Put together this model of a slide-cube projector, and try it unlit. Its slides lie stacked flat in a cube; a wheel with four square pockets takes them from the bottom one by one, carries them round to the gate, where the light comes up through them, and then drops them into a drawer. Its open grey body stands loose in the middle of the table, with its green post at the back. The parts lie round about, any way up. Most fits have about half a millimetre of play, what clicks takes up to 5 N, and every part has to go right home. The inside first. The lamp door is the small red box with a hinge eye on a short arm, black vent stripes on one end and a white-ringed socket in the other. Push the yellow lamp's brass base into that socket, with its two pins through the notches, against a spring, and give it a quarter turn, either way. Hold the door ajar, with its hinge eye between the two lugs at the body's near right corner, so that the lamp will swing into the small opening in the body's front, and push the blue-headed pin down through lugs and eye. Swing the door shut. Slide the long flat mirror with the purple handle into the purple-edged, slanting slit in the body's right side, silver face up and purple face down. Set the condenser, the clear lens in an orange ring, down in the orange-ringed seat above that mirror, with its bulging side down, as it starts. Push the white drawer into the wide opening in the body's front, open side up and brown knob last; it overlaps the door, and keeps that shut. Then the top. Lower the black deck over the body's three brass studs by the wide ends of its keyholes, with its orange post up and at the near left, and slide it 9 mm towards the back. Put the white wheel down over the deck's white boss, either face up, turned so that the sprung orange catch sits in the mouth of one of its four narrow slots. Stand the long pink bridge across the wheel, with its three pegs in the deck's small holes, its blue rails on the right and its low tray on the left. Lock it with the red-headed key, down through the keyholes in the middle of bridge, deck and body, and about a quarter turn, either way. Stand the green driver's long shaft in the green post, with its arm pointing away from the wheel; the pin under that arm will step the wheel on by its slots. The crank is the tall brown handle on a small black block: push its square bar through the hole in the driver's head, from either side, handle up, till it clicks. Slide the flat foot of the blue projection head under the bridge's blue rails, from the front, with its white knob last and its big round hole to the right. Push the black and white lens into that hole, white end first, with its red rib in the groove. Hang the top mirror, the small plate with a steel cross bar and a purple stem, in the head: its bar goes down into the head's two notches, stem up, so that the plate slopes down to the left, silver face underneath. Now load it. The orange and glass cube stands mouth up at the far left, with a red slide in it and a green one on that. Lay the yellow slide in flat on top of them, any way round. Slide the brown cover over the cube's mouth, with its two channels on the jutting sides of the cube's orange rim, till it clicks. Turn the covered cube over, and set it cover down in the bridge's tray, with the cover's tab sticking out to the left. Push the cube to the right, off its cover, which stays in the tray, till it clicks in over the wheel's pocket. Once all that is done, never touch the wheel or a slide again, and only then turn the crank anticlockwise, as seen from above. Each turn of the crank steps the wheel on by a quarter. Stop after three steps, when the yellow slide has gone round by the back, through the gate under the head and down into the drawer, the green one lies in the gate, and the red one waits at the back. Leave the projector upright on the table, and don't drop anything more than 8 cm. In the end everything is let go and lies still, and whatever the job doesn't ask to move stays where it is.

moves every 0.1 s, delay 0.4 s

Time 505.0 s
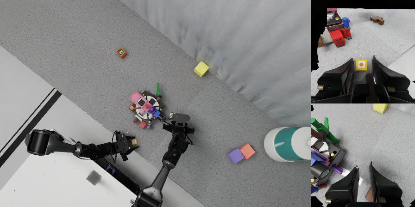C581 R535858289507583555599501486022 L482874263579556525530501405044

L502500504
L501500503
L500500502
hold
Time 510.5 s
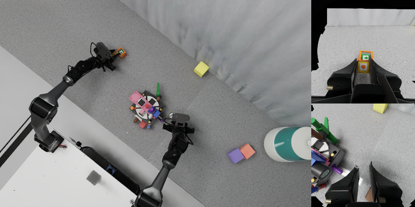C581 R535858289507583555599501486022 L457862376561556556567501426025

hold
hold
hold
L504501504
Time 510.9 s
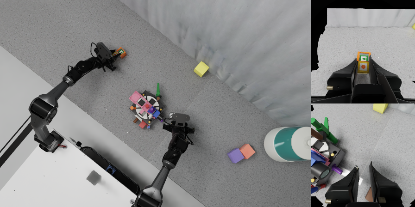C581 R535858289507583555599501486022 L457861376562555556567500426025

L509501508
L513502512
L515505513499501501490
L513507511
L511506510
L507506508
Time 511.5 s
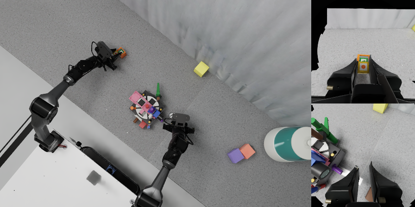C581 R535858289507583555599501486022 L460860378562554556567500426025

L504505507
L501505505
L500504505
L499503504
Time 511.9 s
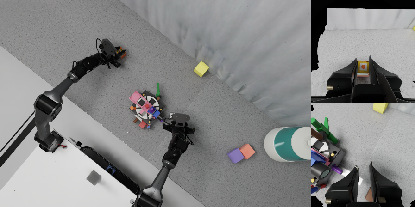C581 R535858289507583555599501486022 L464861380563556554565500424025

L499502504
L499501504
L499501504
L499501504
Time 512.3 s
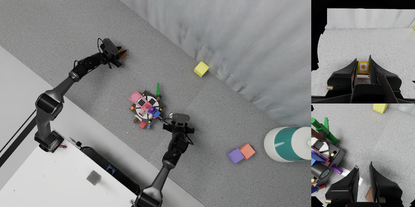C581 R535858289507583555599501486022 L465863380563557553565499424025

L499501504
L499500504
L499500503
hold
